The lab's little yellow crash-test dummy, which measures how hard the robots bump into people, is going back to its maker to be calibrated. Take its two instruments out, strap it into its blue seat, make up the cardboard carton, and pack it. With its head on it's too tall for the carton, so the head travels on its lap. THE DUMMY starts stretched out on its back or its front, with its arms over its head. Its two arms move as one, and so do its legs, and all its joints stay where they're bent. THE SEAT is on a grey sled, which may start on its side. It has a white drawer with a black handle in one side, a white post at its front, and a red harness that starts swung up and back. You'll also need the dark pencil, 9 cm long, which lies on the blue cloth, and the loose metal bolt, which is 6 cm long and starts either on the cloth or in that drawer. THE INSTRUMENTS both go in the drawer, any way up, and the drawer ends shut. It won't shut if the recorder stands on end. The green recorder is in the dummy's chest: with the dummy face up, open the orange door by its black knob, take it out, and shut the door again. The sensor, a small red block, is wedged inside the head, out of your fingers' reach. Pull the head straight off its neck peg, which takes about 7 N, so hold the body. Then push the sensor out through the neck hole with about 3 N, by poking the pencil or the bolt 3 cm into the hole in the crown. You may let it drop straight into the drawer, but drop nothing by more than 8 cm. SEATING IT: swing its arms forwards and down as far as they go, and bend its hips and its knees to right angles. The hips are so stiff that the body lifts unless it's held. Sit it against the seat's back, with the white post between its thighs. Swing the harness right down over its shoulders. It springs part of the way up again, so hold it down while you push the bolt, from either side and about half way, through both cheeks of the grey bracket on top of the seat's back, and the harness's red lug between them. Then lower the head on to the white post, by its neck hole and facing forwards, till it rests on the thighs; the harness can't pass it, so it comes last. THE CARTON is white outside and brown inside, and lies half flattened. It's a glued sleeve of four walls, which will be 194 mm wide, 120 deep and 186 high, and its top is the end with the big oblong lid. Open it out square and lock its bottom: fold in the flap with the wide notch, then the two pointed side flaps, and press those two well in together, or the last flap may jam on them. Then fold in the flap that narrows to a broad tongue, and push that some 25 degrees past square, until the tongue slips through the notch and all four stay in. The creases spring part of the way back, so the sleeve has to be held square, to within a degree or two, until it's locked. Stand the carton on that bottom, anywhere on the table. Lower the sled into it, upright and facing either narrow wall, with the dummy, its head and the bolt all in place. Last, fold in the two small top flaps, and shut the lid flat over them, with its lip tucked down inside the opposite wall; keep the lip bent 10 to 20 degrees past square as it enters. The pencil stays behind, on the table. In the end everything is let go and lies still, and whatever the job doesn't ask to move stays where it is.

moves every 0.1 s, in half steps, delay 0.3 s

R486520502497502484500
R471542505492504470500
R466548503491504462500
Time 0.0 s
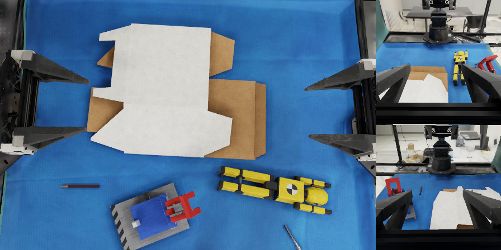C578 R551623279400504501501499600068 L467621283600507498498500400067

R466546503489504463500
R469546500489504463500
R470546499490504461500
R475548494490504461500
R478550491492504461500
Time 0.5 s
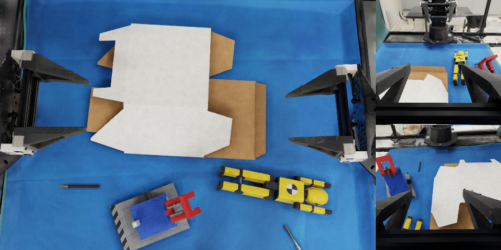C578 R546635280404530501503504600068 L467622283600507498498500400067

R481546489493502463500
R485548483495498462500
R490546478492498461500
R492544475491498462500
R495542471489498463500
